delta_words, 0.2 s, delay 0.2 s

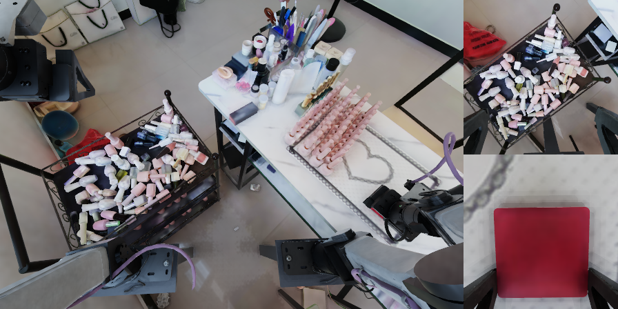R 435 540 80, 26 94 24, 67 0 -74, 73. L -275 249 223, 0 90 44, 100 -1 3, 90. Camera 665, 3 91 41, 100 -3 0

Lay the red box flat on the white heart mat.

R right 1 up 1 near 2 tipright 1 close 41 L right 0
